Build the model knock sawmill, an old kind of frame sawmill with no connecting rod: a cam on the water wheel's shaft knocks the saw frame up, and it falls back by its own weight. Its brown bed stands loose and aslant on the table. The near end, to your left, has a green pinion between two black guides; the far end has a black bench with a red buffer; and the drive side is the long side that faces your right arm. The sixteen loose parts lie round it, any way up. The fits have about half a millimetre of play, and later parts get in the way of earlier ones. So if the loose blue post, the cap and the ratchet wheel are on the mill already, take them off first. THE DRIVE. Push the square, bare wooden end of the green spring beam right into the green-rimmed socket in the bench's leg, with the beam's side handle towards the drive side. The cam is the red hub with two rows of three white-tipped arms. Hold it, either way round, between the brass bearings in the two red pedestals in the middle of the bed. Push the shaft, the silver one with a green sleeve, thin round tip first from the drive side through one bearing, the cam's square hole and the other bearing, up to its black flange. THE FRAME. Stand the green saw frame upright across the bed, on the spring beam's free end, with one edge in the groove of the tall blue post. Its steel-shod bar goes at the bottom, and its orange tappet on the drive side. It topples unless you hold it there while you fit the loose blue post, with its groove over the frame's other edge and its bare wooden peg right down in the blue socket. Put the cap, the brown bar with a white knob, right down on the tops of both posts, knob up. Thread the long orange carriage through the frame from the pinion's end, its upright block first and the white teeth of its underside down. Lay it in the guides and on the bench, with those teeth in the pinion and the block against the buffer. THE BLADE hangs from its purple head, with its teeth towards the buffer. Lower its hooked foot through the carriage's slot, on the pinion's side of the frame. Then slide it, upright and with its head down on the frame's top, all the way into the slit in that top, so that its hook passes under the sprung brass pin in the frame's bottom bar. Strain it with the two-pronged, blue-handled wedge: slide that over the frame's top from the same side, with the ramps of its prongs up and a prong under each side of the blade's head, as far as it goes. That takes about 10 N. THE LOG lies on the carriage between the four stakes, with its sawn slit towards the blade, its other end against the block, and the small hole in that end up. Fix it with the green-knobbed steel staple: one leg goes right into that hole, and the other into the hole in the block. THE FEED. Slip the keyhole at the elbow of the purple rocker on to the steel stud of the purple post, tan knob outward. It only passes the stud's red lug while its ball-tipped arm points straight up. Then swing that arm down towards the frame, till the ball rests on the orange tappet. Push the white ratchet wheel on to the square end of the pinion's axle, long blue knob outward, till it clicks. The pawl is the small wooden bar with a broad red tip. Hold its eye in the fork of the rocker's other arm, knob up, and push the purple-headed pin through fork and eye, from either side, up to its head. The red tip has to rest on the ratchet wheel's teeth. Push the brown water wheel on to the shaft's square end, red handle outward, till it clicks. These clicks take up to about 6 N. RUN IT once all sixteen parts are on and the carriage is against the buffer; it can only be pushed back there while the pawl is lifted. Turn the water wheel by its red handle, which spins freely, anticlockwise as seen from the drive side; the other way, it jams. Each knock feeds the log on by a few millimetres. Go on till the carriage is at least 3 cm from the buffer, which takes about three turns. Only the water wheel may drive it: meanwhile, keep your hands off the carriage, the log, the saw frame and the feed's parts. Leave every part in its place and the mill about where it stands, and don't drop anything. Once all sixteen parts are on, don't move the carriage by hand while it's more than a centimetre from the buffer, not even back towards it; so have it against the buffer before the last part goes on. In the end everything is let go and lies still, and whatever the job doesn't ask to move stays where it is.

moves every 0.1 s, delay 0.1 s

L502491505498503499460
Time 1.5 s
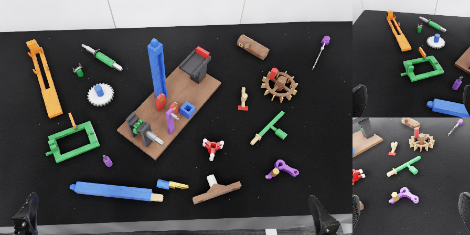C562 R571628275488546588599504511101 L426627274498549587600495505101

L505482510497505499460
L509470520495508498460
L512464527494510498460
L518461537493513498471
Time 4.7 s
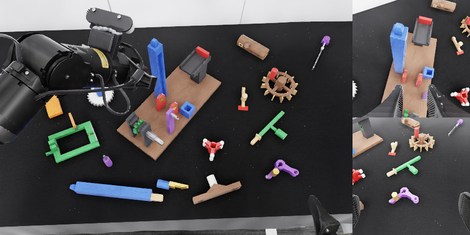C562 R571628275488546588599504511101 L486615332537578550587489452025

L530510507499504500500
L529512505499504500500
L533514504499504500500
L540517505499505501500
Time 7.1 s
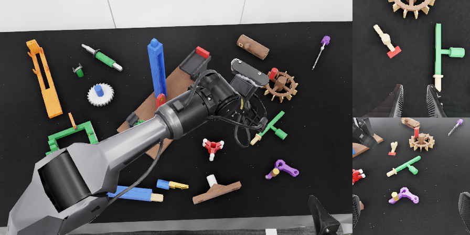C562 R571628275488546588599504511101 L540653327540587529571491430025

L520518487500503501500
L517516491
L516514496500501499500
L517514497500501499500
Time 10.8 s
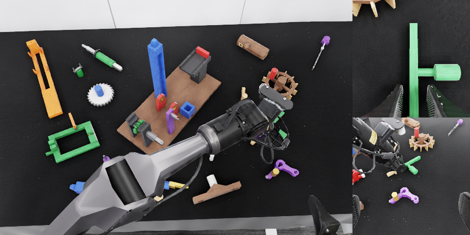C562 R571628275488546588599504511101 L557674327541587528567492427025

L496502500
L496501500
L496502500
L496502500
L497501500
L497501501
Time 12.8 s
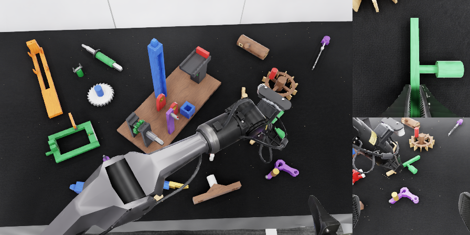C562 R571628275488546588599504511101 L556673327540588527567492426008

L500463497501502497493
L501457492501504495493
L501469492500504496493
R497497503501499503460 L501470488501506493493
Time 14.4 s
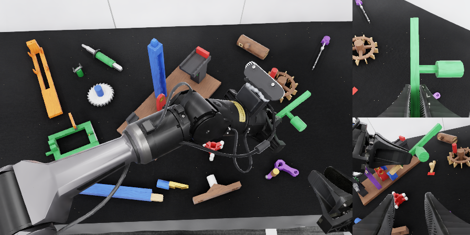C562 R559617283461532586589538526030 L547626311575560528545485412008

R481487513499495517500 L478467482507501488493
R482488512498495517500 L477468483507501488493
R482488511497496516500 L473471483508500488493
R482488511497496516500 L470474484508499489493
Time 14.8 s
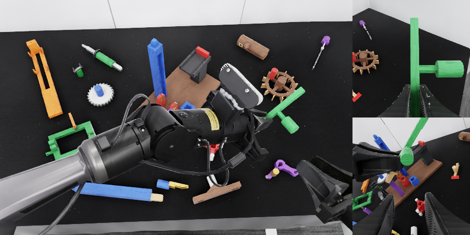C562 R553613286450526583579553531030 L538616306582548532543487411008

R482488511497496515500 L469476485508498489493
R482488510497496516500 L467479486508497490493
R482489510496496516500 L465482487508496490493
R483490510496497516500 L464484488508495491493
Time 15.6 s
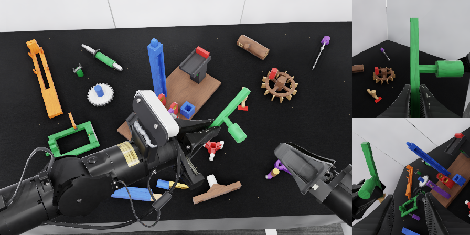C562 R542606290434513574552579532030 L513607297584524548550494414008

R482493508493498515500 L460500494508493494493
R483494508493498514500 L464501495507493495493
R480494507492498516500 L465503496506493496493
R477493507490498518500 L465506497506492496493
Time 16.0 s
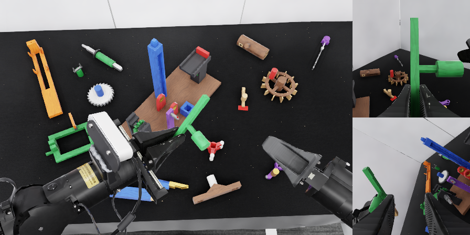C562 R536603291428507569536589528030 L499607295581515556557499418008

R475493506488497520500 L470507498505493496493
R475494506487497520500 L475507498505494497493
R475496505486498520500 L486503499503497498493
R475497504486497519500 L495500499
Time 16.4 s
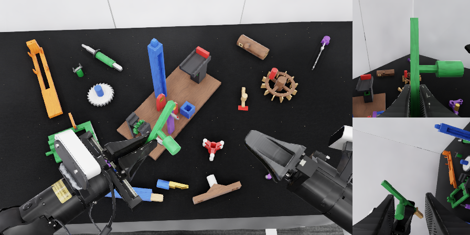C562 R528601291424500565513598516030 L490610294577509563563501422008

R476499503486497519500
R476500502486497519500 L501498500
R475501500486497518500 L501499500
R474501498486497518500 L502499500
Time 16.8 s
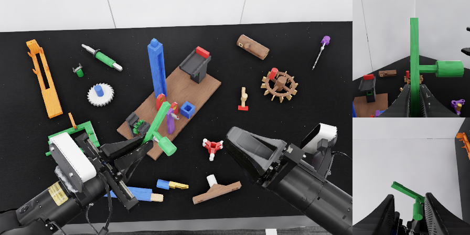C562 R520600291422495562492600498030 L490610294577509563563501422008

R475503497486497518500 L502499499
R476504496485498518500
R478506494486498517500
R481506494488499514500
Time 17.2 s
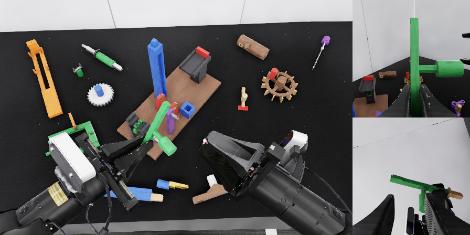C562 R512601289420490559473594480030 L490609294577508563563502422008

R486506496490499511500
R489506496492500509500
R491506496494500507500
R492506496495500506500
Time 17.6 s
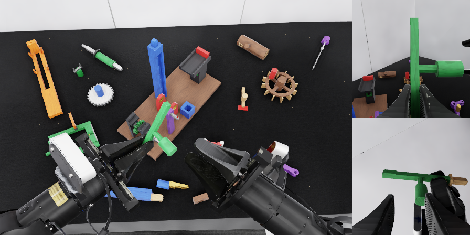C562 R508603287420487559463588469030 L490609294577508563563501422008

R493505497495500505500
R494505497495500504500
R494506496496500504500
R494505497497501503500
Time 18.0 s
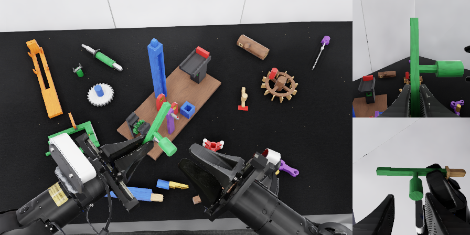C562 R506604285421485559458583464030 L490609294577508563563501422008

R496504499
R498504501
R498503501
R498503501
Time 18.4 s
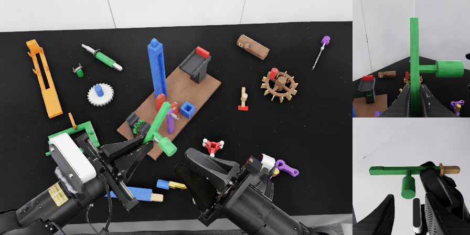C562 R505605284421486560457582463030 L490609294577508563563501422008

R499503502
R499502501
hold
hold
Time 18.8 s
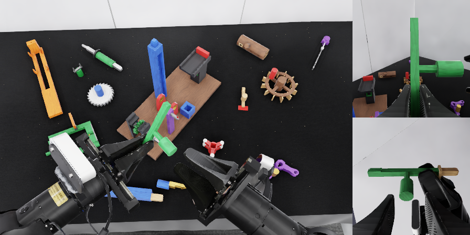C562 R505606285421486560457583463030 L490609294577508563563501422008

hold
hold
R494497505
R489495509
R487492510500500499500
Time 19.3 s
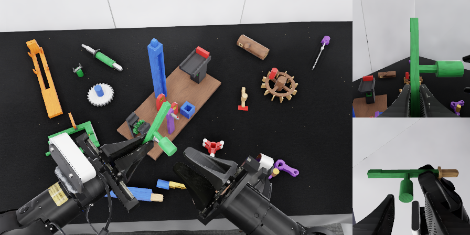C562 R504605286422486561457583464030 L490609294577508563563501422008

R489494505
R490495504
R490497504
R490497505
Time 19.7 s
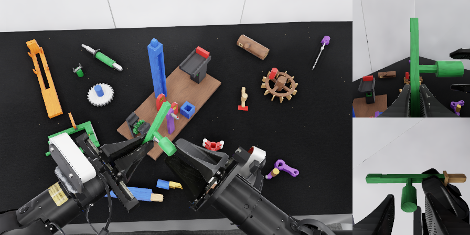C562 R501604288422487562457583464030 L490609294577508563563501422008

R490497504
R492497503
R492496503
R492497504
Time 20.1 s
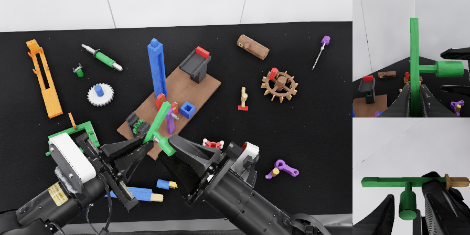C562 R499604290422487562458583464030 L490609294577508563563501422008

R493497502
R495498500
R497498499
R498498500
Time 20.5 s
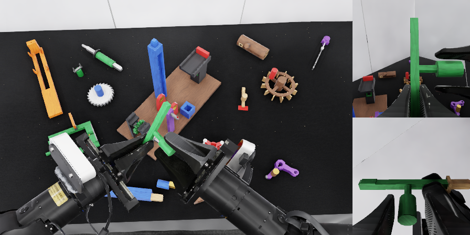C562 R497604290422487561458583464030 L490609294577508563563501422008

R498498500
R498498499
R498498499
R499498500
hold
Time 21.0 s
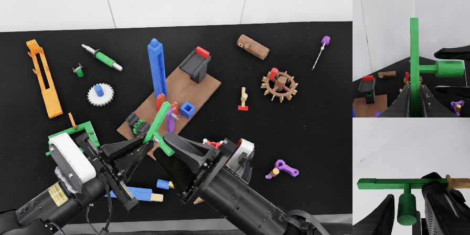C562 R497603290421488561458583463030 L490609294577508563563501422008

hold
R500499500500500501470
R500499500500500501470
R500501499500500500484
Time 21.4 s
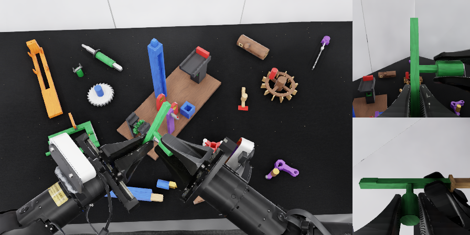C562 R497603291422487561458583463016 L490609294577508563563501422008

R500501499500500500484
R500501499500500500484
hold
L500500500500500500515
R500500500 L500500499500500500515
L498500497500500500511
L495501496
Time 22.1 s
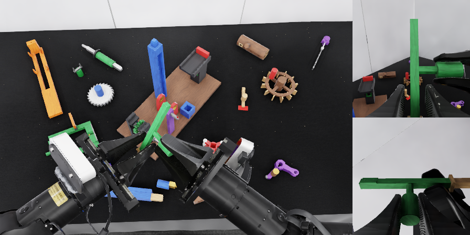C562 R497603290421487561458583463016 L490609293578508563563501422022

L493501495
L492502494
L492504493
L492506493
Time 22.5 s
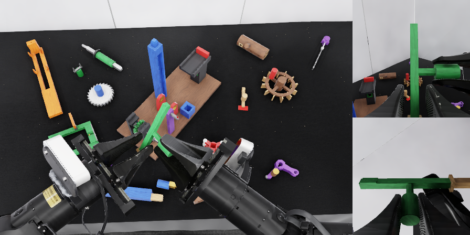C562 R497603290421487561458583463016 L488608292577507563563501422022

L492505493
L492505493
L491505493
L490505492
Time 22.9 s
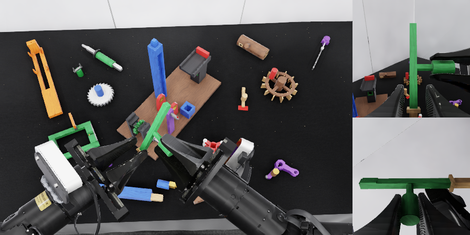C562 R497603290422487561458583463016 L486608290577507563563501422022

L488505491
L487505490
R501499505503501498490 L488505491499500502500
R502499510506503496490 L490505492
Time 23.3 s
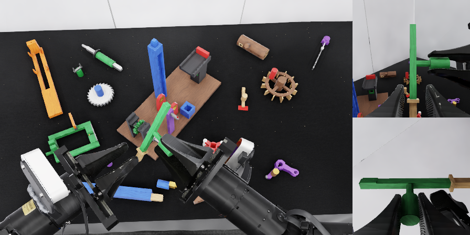C562 R497603291422487561458583464016 L482606287577506563563500422022

R503499516510504493490 L491506493
R503499519513505491490 L492506494
R503499522515506488490 L495501495500501500500
R502500524516507486490 L498497496500502499500
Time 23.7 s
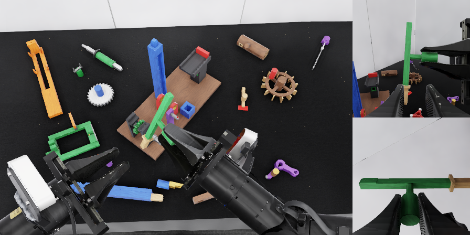C562 R498603297425486564463590477016 L479606285577507563564500423022

R503503525517507485490 L502493497499502497500
R503505525516507484490 L504489498500503496500
R503507525516506483490 L506486499500503495500
R503508525516506482490 L508486498500504496500
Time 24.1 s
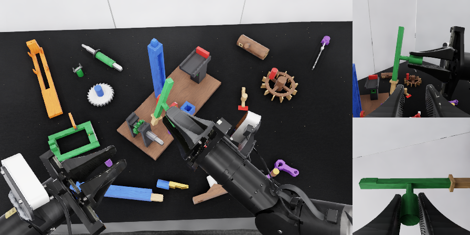C562 R500604306428486568478597497016 L479603286577503564564497423022

R503510524516505481490 L511484497500506496500
R504512524515505481490 L513481496500507496500
R504513523514505481490 L516474492500510496500
R504514522513504481490 L518468489501513496500
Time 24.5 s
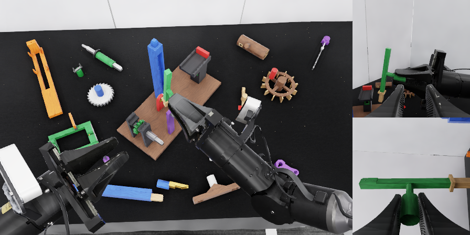C562 R501609314430488571498599515016 L482595285580498560560494420022

R503509516510503486490 L514476490501511498500
R504510516510503485490 L511484495497510504500
R505513519511503483490 L510489500495509511500
R507517522513503481490 L503501508490504517500
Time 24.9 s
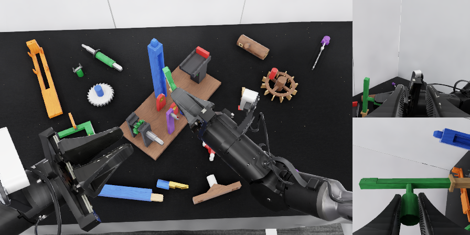C562 R502613320431491572516595527016 L485585285586496551551493414022

R508519522513502479490 L495516515487498521500
R509519521513502479490 L485526524485491522500
R509518520514501479490 L479529526485488520500
R510519520514501479490 L474528526485486518500
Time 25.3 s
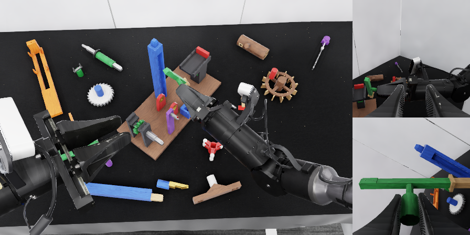C562 R504619326432497573535586537016 L483587289583518553555494417022

R510520519514500479490 L470528525486485517500
R511521518513499479490 L467528524486484516500
R511522517513498479490 L466527523486483515500
R511523515512497479490 L464526520487482514500
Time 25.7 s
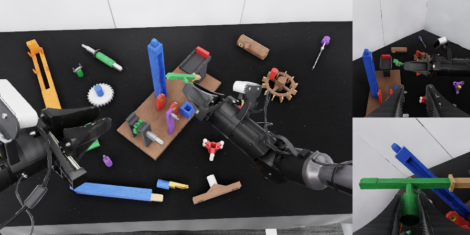C562 R508629333431504573556567550016 L472595298566541563571493430022

R511524513512496479490 L463525519487482514500
R511526510512495479490 L465523515489483512500
R512527508512494479490 L468521513490485510500
R511528504511493480490 L473517509492487508500
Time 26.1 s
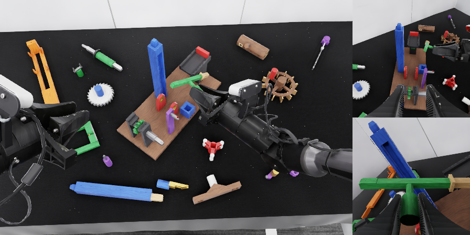C562 R511638337429511570566545560016 L461600302548556568583496445022

R511529501510492481490 L478514507493490507500
R510528497509491483490 L485510504495493504500
R509528494507491484490 L491508502496496503500
R507526492506491486490 L495506501497498502500
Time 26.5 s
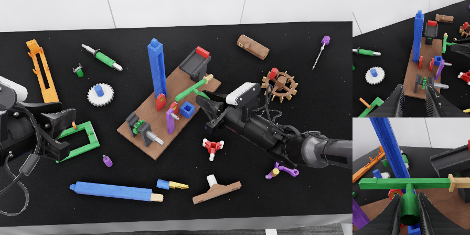C562 R514648337426518564567524570016 L456603304540560569587497451022

R506525492505491488490 L496506501497498502500
R498520499504493491490 L496505501498498501500
R489515506503495494490 L497505500498498501500
R482508514502497497490 L497505500
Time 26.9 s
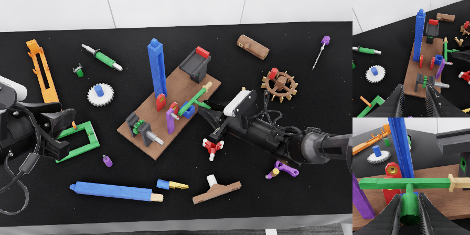C562 R514656336422523559562514577016 L456603304540561569588497452022

R479503518 L498504500
R486502514 L499503500
R490503513500501498490 L500503500
R491504512 L500502500
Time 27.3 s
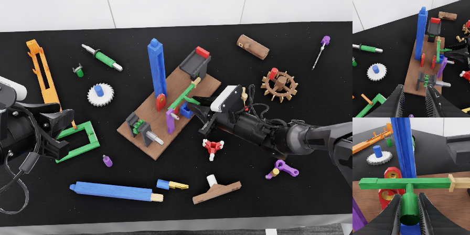C562 R508656340421523557560511579016 L455603304539562568588497453022

R491505511
R493506509501502497490
R495506508502502497490
R497507508503502496490
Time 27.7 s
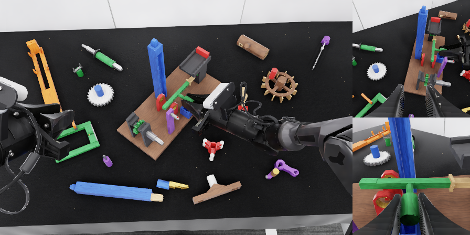C562 R505658342421523557560509579016 L455604304539562568588497453022

R498506507502502497490
R499506506503501496490
R500507505503501496490
R501506504503501497490
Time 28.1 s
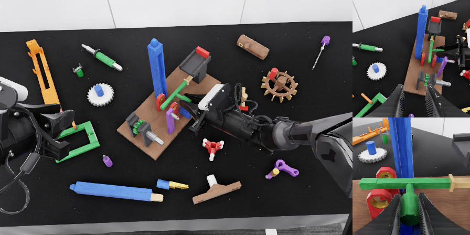C562 R504660344422524559561503579016 L455604304539562568588497453022

R501503503
R501499502
R500498502
R500498502
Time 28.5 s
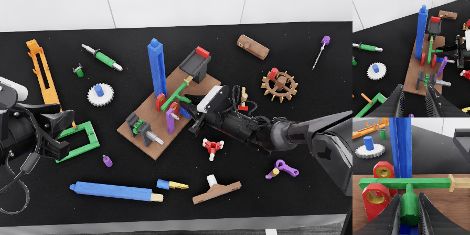C562 R504662344423524559561501579016 L455604304539562568588497453022

R500498502
R501498502
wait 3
R502498502
R504497504501501500490
R504497504
